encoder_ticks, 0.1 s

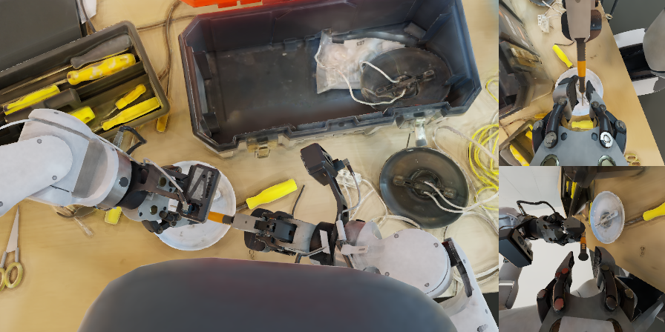R joints -97 -63 68 -121 -4 23 54, 252 19 161, 16 89 -43, -7 -42 -90, 37. L joints 32 -30 -6 -113 49 -41 -21, 264 91 133, -11 -66 -75, -99 17 0, 12. Camera 189 5 1027, 17 2 -99, 11 -99 0
948,1329,2822,668,2006,2307,2661,37,2407,1711,1975,757,2603,1587,1804,12

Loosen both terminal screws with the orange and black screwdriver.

961,1313,2801,684,1994,2306,2654,36,2407,1711,1975,757,2603,1587,1804,0
